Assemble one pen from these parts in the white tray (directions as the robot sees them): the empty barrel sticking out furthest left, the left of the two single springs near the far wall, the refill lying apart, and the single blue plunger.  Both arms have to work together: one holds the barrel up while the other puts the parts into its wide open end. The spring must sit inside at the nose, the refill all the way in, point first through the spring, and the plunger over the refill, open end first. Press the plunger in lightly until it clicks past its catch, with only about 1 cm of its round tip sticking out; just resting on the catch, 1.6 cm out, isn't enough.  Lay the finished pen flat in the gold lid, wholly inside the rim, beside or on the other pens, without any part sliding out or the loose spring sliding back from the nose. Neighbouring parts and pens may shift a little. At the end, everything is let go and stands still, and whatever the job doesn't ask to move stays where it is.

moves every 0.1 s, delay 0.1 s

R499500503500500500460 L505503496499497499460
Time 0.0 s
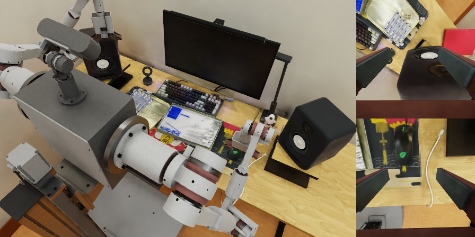C551 R576743392516596524586498449079e549733320 L418690507498600499402497483079e364675503

R499498509500500501460 L510506493498494498460
R498499514499500501460 L517510487498490496460
R497498518499501501464 L522513483497487495469
R495498523499501502480 L528518477495484493484
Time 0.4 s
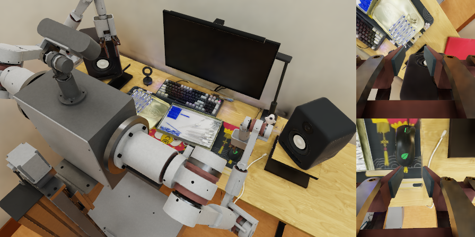C551 R575744396515597521586497449024e549732325 L425694501503600496405502469025e367680501

R495498527498501502491 L534521474495481491494
R494498529498500502500 L535523472494480491500
R494498529498500503500 L535523472494480492500
R494498528498501503500 L535525472494481492500
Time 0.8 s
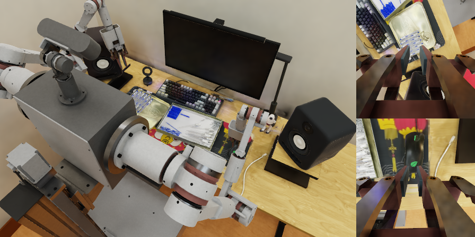C551 R572745406512598516586498449015e550730336 L440702490519598492420511441019e372692494

R494498528498501502500 L536527472494481492500
R493498528498500502500 L540529477495480492500
R494498528498500503500 L545531482495481491500e505530474
R494498528498501503500 L546533482494481491500e504531471
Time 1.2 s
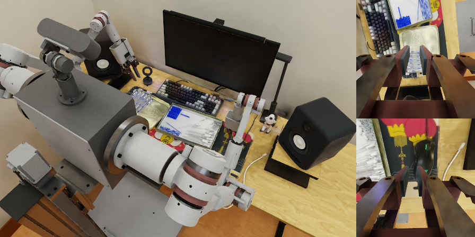C551 R569745417509599512586498449015e549726347 L457713481535593492443514419019e376706482

R494498528498501502500 L544535480494480492500
R494498528497500502500 L543536476494481492500
R493498528497500502500 L542537473494481492500
R493497528498501502500 L538537469494481493500
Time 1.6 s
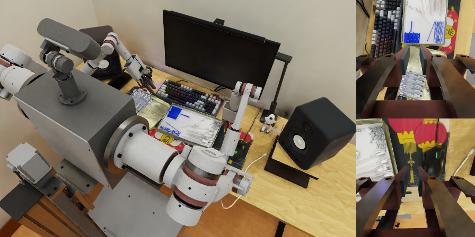C551 R566746427506600506586498448015e548722357 L477727473549587497472513405019e377720466

R493498528498501503500 L535537466494481493500
R494498528498501503500 L529537462495481492500
R494498528498501503500 L523537459495481492500
R495497525 L514533462495484494500
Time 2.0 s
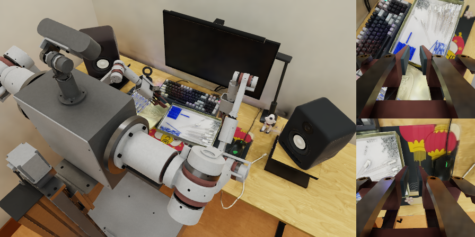C551 R563747437502600501585499447015e546716367 L490742459560580508504507400019e376732443

R495497521499500502500 L507528467495487495500
R496498516 L503521477497491496500
R498497513499501501500 L501517483498494498500e492508461
R499497508 L500509492499496499500e498504475
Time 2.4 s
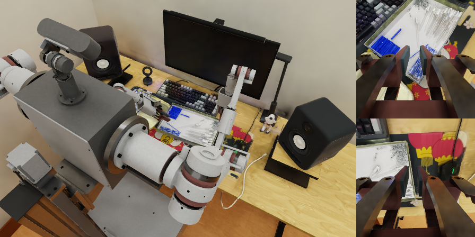C551 R562747443501600498585499447015e545713372 L492750449563576513519501402019e371738425

R500497504 L500504495
R501498502
R501497502
R501497502
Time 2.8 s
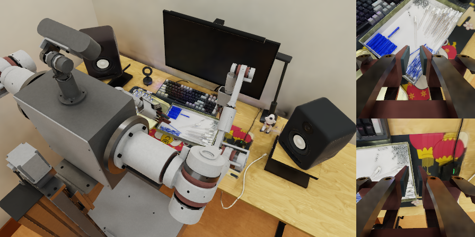C551 R561746444501600498585499447015e545712373 L492751447563577513520500402019e371739420

R500498503
R500499502
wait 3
L509505502
L518510503
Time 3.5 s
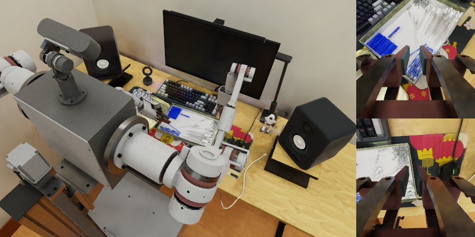C551 R562746444501600499585499447015e545711374 L493753448563577513520500402019e373739420

L530517504500499500500
L539523505500498500500
L536524505
L531522505500498500500
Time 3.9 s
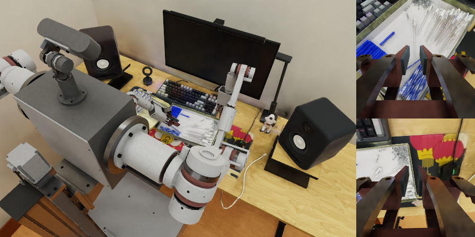C551 R562746444501600499585499447015e545711374 L507761449563577514522500402019e379737421

L520516504
L510511501e504498510
L504505501e500499511
L501502501
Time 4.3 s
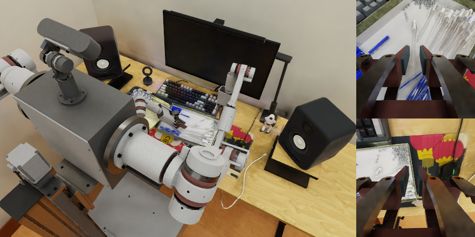C551 R562746444501600499585499447015e545711374 L513766451562577515524500403019e383736422

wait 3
L500501500
L500502500
L499502500
L499502500500501500500
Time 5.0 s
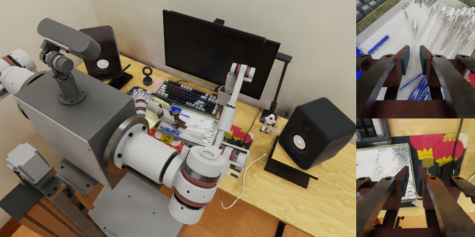C551 R562746444501600499585499447015e545711374 L513766451563576515523500403019e382736423

L500503500e498499507
L500503501
L500502501
L500502500
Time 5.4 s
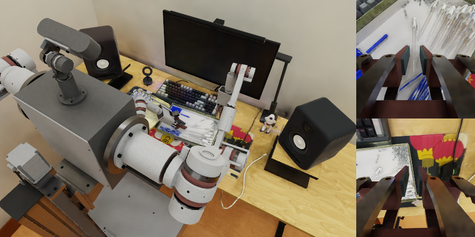C551 R562746444501600499585499447015e545711374 L513768451563576515523500403019e382736425

L500502500
L499503500
L500502500
L500502500
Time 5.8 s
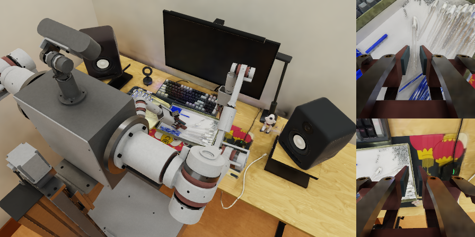C551 R562746444501600499585499447015e545711374 L513768451563576515522500403019e381736425

L500502500500501500500
L500502500
L500503500
L500500500
